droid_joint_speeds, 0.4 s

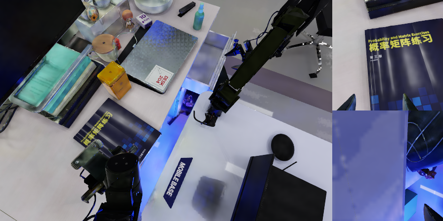R joints -107 142 79 -47 -45 -27, 15 -648 116, 72 4 -69, -69 -1 -72, 87. L joints -61 81 48 -17 -39 -32, 245 46 342, 75 -17 -64, -26 -97 -4, 45. Camera 70 -10 823, 16 -31 -94, -89 -46 0

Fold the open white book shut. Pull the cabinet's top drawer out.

[-0.28, 0.19, 0.37, -0.39, 0.10, -0.33, 0.00, 0.23, 0.42, 0.59, -0.31, 0.30, 0.01, 0.23]
